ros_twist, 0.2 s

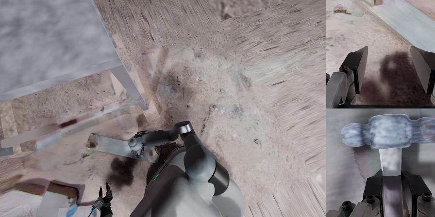R 275 28 38, -9 24 -97, 93 36 1, 20. L 290 331 232, 77 -22 -59, -25 -97 2, 47. Camera 181 -208 1170, 15 -17 -97, -77 -64 -1

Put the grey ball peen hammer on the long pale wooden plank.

right_twist: {linear: {x: -0.003, y: 0.006, z: -0.003}, angular: {x: -0.02, y: -0.02, z: 0.02}}
right_gripper: {position: 0.044}
left_twist: {linear: {x: 0.000, y: 0.000, z: 0.000}, angular: {x: 0.00, y: 0.00, z: 0.00}}
left_gripper: {position: 0.046}
